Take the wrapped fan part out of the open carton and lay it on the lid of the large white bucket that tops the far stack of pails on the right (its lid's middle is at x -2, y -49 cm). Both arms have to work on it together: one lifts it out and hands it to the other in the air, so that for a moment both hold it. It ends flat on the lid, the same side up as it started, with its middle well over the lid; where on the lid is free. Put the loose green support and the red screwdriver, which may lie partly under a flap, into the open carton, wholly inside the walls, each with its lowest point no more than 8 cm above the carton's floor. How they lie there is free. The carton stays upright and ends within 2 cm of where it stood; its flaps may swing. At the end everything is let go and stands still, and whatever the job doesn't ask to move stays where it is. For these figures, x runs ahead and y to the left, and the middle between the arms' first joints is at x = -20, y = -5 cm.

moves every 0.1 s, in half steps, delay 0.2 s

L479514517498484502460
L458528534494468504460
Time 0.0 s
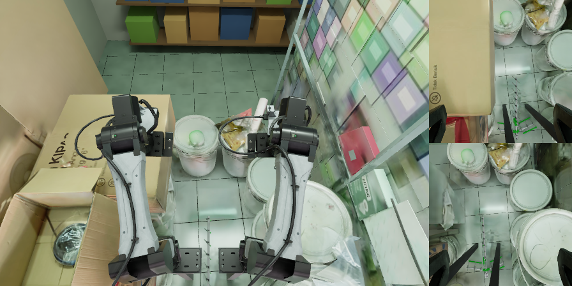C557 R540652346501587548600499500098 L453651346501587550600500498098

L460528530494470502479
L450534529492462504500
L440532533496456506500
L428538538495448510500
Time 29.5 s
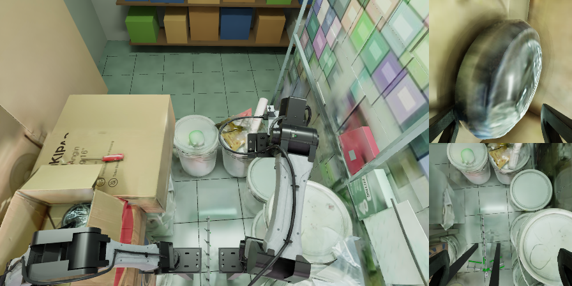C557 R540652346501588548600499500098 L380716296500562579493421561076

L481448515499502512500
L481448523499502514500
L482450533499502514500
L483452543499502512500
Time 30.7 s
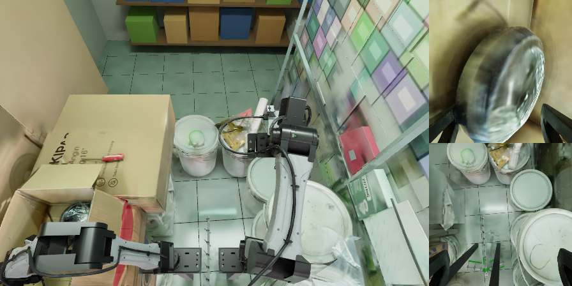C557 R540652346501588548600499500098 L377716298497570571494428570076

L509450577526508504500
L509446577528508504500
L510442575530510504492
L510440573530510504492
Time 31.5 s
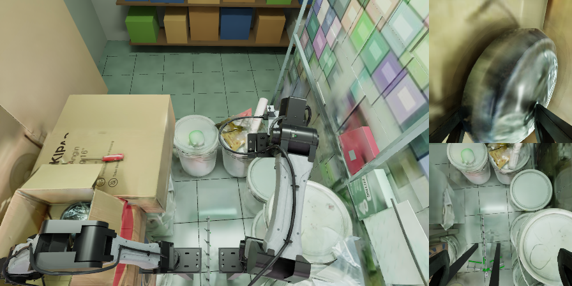C557 R540652346501588548600499500098 L377718298497574567492433574062

L509432583538510506484
L507430585540510506484
L509430585540510504492
L509430585540510504492
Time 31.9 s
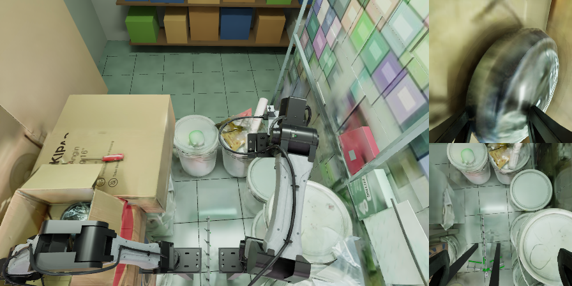C557 R540652346501588548600499500098 L377719297497575566492434575053

L509430585540510504492
L509430585540510504490
L509430585540510506490
L509430585540510506490
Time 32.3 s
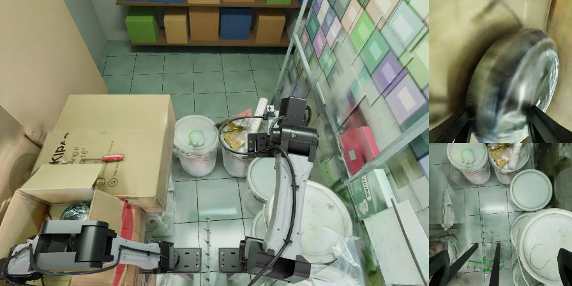C557 R540652346501588548600499500098 L377719297497575566492434575053

L509430585540510504490
L509430585540510504490
L509430585540510506490
L509430585540510506490
L509430585540510504490
L509432585540510504490
L509430585540510504490
L509430585540510504490
L509430585540510504490
L500500500500500500490
hold
L502498506
L502498508
L502498508
L502494504514504501524
L502490500528508504524
L500492500532512504515
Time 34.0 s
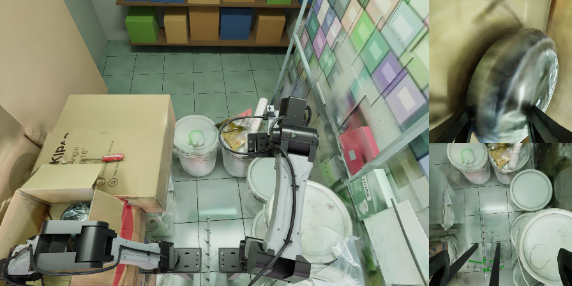C557 R540652346501588548600499500098 L377719297497575566492434574056

L490490495531510510500
L488494503517508509500
L487498509510506509500
L489500515504506506500
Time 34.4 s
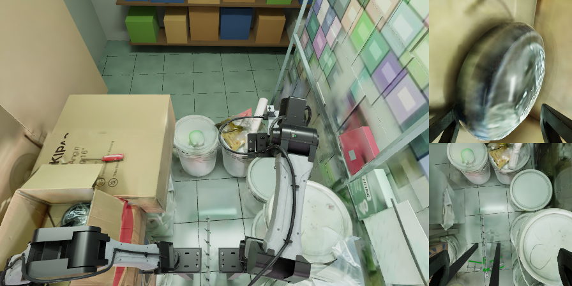C557 R540652346501588548600499500098 L378718297499564577494423563075

L491502519502504504500
L491502523502504504500
L492502528
L496502528
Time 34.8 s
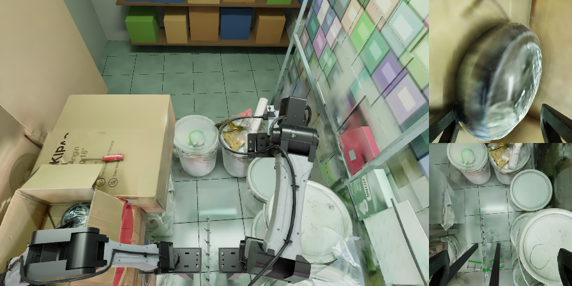C557 R540652346501588548600499500098 L378718297498562579496421562075

L500502526
L502502526
L503502524500506500500
L503502524500506500500
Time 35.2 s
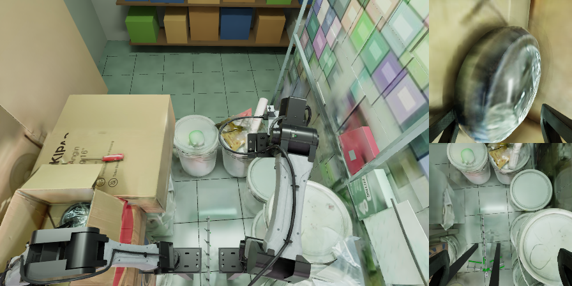C557 R540652346501588548600499500098 L377718297497561579495421561075

L503502524500506500500
L503502524500506500500
L503502524500506500500
L503502524500506500500
L503502524500506500500
L503502524500506500500
L503502524500506500500
L503502524500506500500
L503496522500506500500
L503492520500506500500
L503486518500506500500
L501480516500506502500
L499474514500506502500
L499470512500506504500
L493462512500506506500
L487454511500506508500
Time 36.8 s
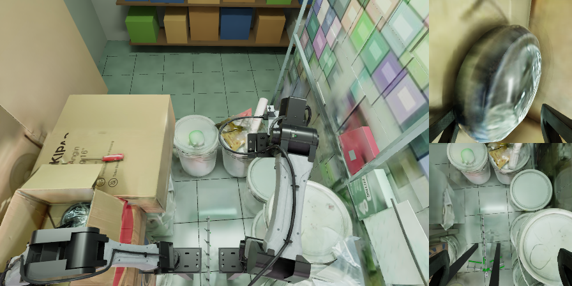C557 R540652346501588548600499500098 L378718297498562579494421561076

L483448511499506512500
L481444513501506514500
L483442519501504514500
L480440525501504516500
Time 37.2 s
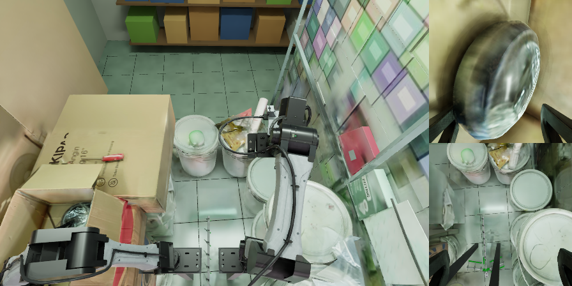C557 R540652346501588548600499500098 L379716297501562579491422562076

L480442531501504516500
L482446535503504514500
L482448539505502512500
L482448539507502512500
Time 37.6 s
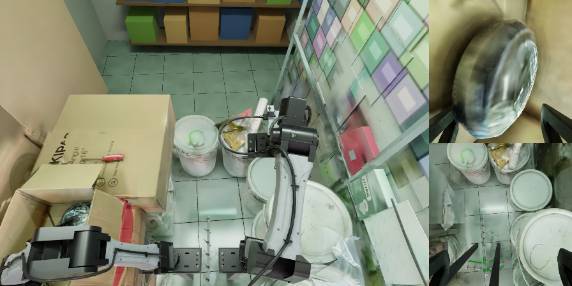C557 R540652346501588548600499500098 L379715298502564577492423564076

L484448537509502513500
L486448533509502513500
L486450533509504513500
L488450533509504513500
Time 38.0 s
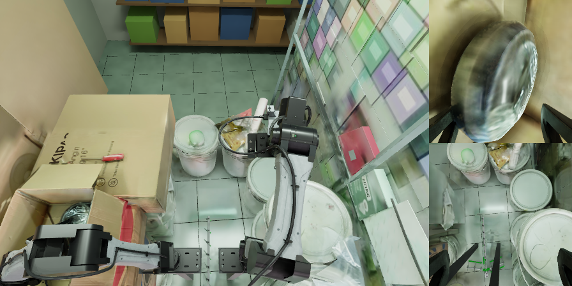C557 R540652346501588548600499500098 L379714299501565576492424565076

L488452531511504511500
L488456527511502511500
L487468517510500507500
L492486502
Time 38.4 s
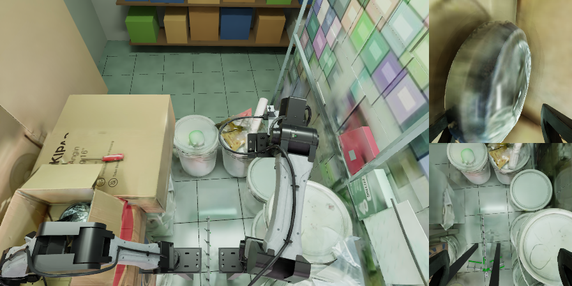C557 R540652346501588548600499500098 L378711302501564577496423564076

L495502490
L499510486494498500500
L499510486492500500500
L501510488492500500500
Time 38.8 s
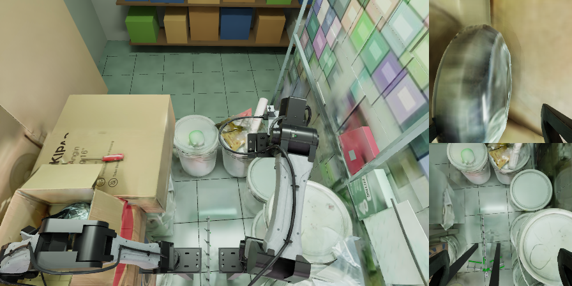C557 R540652346501588548600499500098 L377707305499559581498419559076

L499510488492500500500
L501510490494500500500
L500510492
L500508494
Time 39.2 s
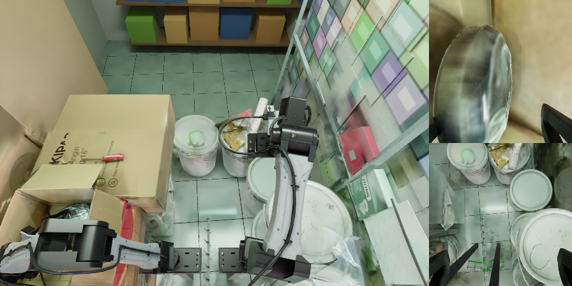C557 R540652346501588548600499500098 L377707304499560580498420560076

L500506494
L502504496
L500504498
hold
